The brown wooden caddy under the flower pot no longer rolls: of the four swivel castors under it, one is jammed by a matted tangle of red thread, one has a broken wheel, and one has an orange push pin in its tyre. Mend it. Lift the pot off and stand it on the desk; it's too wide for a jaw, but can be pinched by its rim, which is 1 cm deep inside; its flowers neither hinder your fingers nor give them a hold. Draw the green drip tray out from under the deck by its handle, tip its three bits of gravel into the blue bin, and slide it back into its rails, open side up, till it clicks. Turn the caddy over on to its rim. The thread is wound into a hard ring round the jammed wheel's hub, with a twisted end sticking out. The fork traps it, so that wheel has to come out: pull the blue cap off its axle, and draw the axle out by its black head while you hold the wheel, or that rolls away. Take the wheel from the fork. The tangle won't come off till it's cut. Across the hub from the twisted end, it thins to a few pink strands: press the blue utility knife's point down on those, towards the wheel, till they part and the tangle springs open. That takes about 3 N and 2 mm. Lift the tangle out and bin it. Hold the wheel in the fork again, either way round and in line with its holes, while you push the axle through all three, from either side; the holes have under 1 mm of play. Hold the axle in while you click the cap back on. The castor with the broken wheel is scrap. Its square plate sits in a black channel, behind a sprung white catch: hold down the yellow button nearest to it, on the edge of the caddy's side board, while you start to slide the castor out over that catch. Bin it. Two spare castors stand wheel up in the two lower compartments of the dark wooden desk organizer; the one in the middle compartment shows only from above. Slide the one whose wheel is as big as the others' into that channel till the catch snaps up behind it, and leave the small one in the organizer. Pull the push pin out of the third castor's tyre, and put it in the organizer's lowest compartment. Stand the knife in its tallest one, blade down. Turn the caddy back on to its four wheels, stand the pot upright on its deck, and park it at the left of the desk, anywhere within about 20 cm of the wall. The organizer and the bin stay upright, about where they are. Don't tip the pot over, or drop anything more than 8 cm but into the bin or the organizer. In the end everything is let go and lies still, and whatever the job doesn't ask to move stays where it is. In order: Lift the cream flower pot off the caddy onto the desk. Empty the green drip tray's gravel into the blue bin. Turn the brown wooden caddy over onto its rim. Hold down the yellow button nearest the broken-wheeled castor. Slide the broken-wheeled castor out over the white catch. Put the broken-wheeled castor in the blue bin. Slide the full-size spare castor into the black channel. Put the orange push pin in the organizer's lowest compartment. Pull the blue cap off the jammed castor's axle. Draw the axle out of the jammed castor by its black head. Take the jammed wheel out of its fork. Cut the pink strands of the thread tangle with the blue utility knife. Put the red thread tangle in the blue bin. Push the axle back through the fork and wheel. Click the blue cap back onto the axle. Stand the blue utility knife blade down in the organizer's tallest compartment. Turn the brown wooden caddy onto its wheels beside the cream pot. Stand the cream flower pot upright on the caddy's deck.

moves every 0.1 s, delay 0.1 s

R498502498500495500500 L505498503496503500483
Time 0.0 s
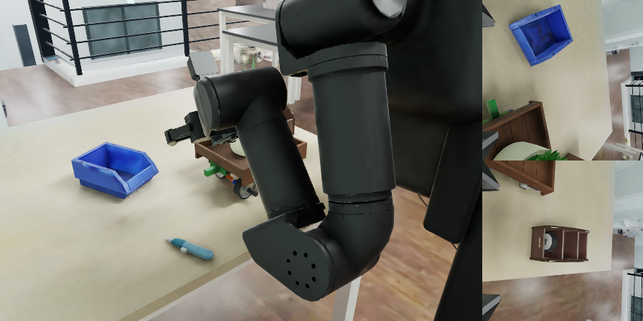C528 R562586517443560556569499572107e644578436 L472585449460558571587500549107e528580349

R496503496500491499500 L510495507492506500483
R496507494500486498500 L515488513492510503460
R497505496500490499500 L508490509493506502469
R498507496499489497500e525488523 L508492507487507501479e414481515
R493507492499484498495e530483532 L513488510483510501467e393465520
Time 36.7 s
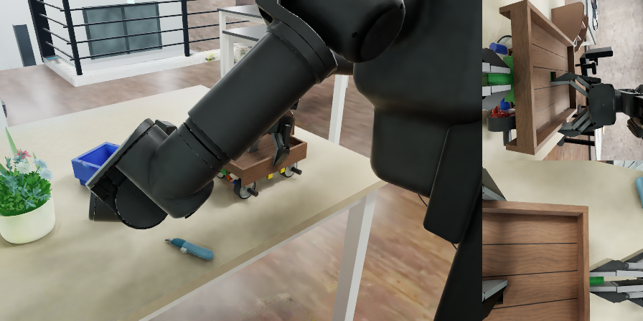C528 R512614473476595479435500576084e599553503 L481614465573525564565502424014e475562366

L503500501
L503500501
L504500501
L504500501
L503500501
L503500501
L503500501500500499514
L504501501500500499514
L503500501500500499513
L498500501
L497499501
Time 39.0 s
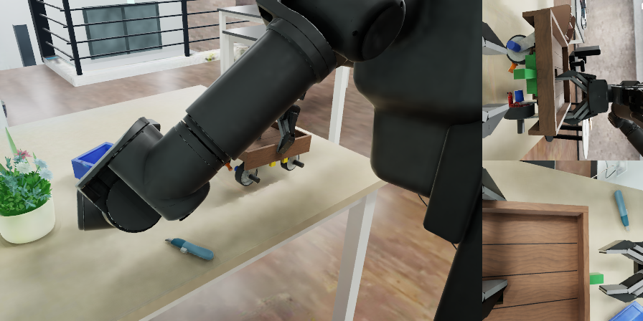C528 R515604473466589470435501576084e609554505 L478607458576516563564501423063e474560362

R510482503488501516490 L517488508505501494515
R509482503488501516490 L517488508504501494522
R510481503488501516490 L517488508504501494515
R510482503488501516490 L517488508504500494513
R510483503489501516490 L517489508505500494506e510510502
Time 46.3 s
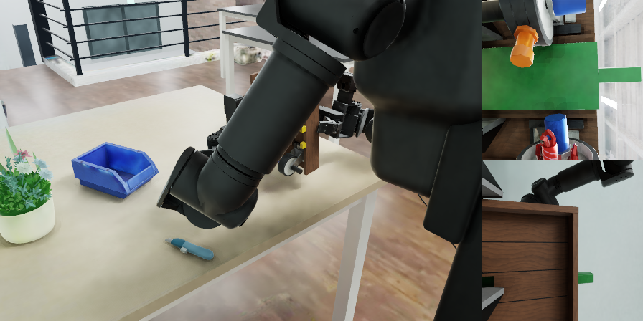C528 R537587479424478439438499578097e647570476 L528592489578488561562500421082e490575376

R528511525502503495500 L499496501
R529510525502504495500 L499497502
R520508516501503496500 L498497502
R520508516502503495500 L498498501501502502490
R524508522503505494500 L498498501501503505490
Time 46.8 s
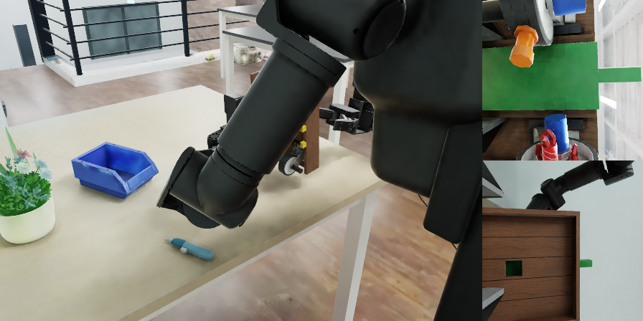C528 R548590489419485443442500582097e654565478 L528592489579488560561500421082e490574377

R528508527504507493500 L498499501502504506490
R519506517503504495500 L500499500502503504490
R519506517504504493500 L500500501502505508490
R523507522505505490500e519482502 L500500500503508512490
R521507519505504491500e516484501 L497499501503506510490
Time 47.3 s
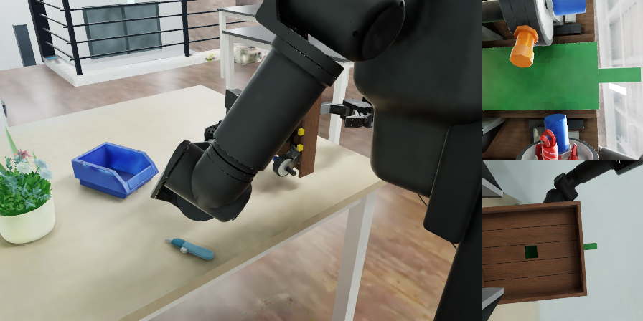C528 R557592499414496450450500586097e661558481 L529592488584495554554509416082e487573379

R512506511506503489500 L497500501503507511490
R507507507508501485500 L498502499503509515490
R505504506509500483500 L496499501504510516490
R501504503509499482500 L497499501504511516490
R501504501509499482500 L498500501504511516490
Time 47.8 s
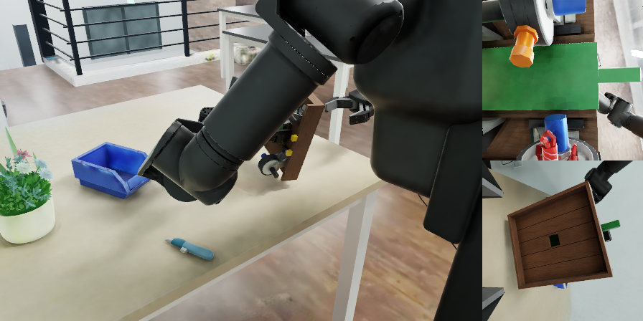C528 R561595505414523455454500589097e668545486 L528593487591514539535524410082e482568385

R500503502510499482500 L498499501505510516490
R501504501509499482500 L497499501505510516490
R500503502509499483500 L498499500504511516490
R500503503510499483500 L498499501504511516490
R499501504510499483500 L498499501505511516490
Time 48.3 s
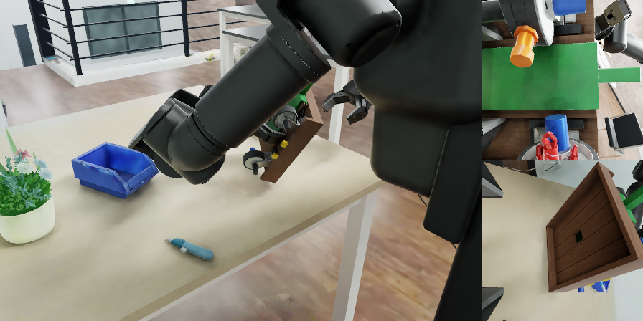C528 R561597507426555461454501589097e670530493 L527595486589539523508537407082e477563392

R499501504510499483500 L498499501505510516490
R498501504510499483500 L499499501504510516490
R497499501506499490500 L499499501504511516490
R496496500 L498501502504511516490
L498504502504511516490
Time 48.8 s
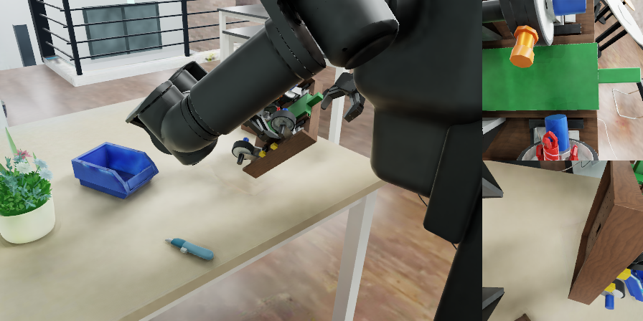C528 R560598508443576470453500588097e668529497 L526597485577563509478541411082e475558398

R502502500 L498508501504510516490
R502502500 L498511500504510515490e503496512
R502502500 L498513500504511515490
R502502500 L499514501504511515490
R502502500 L497513501504510516490
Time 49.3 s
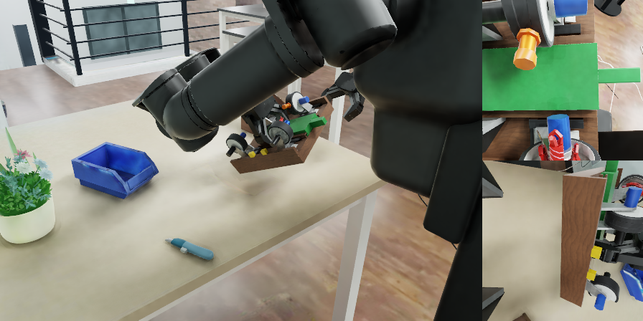C528 R560598508443576470453500588097e668529497 L525603484557582501450536421082e475555405

R502502500 L497514500504510516490
L498514500504511516490
L499514500504511516490
L498513500504510516490
L498514500504510516490
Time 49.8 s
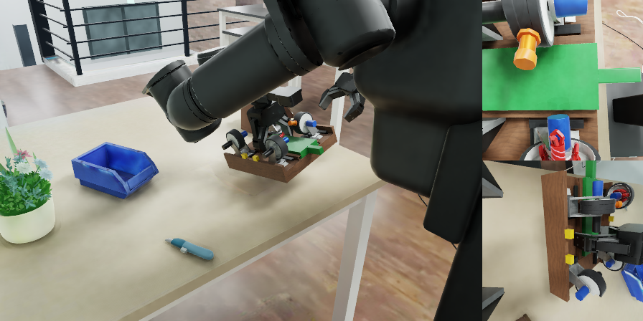C528 R560598508443577470453500588097e668529497 L523611483531595498427522435082e477553410

L498514500504511516490
L498514500503511516490
L498514500503510516490
L499516501502506510490e502495508
L500516501501503504490e501496505
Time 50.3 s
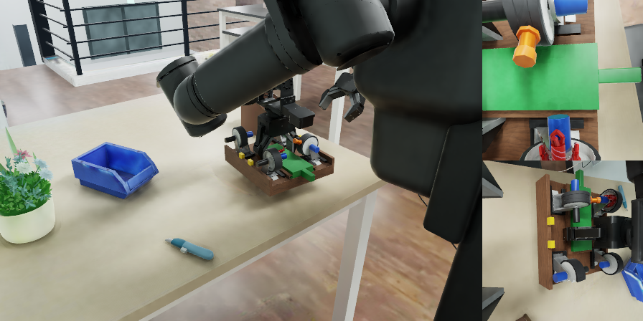C528 R561598508443577470453500588097e668529497 L523619482504600500413504451082e479553414

L496514502501500503490
L497511502
L499510501500500501490
L499509501
L499508501
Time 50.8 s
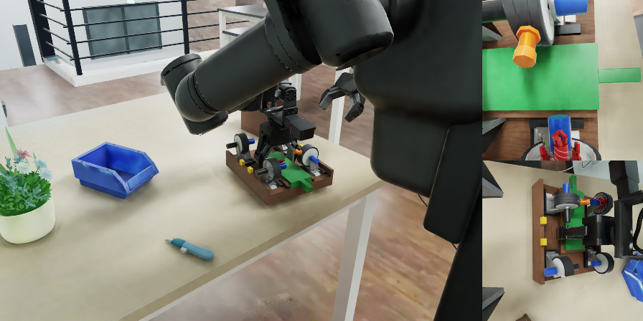C528 R561598508443577470453500588097e668529497 L522624483501600501411501454082e480552415

L499507501
L498507500500500501490
L499507500
L499505501501499501515
L499503501500499501515
